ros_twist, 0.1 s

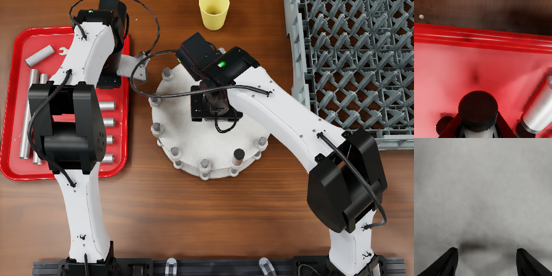R 335 18 118, 11 8 -99, 0 -100 -8, 47. L 452 286 40, -1 31 -95, -99 -10 -2, 22. Camera 27 36 915, 30 -1 -95, -1 -100 0

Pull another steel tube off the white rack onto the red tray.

right_twist: {linear: {x: 0.000, y: 0.000, z: 0.000}, angular: {x: 0.00, y: 0.00, z: 0.00}}
right_gripper: {position: 0.048}
left_twist: {linear: {x: 0.003, y: 0.000, z: 0.003}, angular: {x: 0.02, y: -0.03, z: -0.01}}
left_gripper: {position: 0.012}
